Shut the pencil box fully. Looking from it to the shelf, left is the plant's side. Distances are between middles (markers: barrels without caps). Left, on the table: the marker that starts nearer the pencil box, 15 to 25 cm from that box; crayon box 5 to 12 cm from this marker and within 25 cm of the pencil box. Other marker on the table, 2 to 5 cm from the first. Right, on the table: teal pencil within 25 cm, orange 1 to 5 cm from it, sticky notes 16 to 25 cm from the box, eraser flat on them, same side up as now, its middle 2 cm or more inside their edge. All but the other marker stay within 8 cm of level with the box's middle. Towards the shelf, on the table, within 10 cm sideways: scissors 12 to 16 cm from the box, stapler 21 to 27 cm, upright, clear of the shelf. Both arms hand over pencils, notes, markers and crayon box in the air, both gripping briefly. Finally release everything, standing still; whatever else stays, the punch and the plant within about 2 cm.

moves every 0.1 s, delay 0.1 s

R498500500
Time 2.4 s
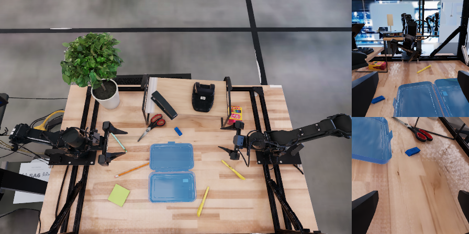C566 R554743331416545531516466593080 L450713315600499504504502400080

R496501500499500500500
R491502499497499500500
R488504498496498500500
R486504498495498500500
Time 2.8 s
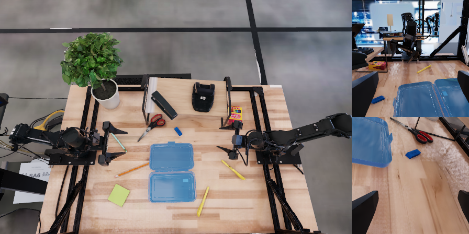C566 R551743330415545528515470594080 L450713315600499504504502400080

R486505498495498499500
R485504498495498499500
R485504498496498500500
R486504498496499500500
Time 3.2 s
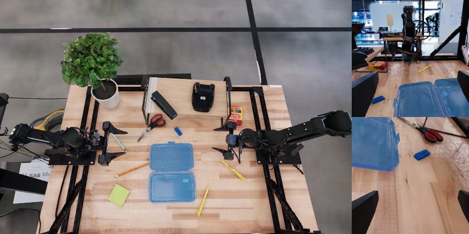C566 R545746329416549523512475596080 L450713315600499504504502400080

R490504498496499500500
R490504499496499500460
R488505499496498500460
R485504499495498500460
